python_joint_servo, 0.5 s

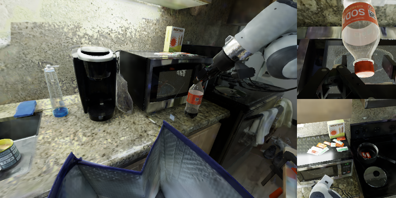R joints -4 -13 1 -148 -37 171 45, 560 -3 200, 59 -13 -80, 21 98 0, 60. Camera 338 583 365, 61 -66 -43, -71 -70 7
arm.servo_j([-0.078, -0.229, 0.026, -2.586, -0.650, 2.984, 0.790])
arm.gripper.move(0.060)

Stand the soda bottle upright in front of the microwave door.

arm.servo_j([-0.072, -0.233, 0.020, -2.571, -0.638, 2.979, 0.779])
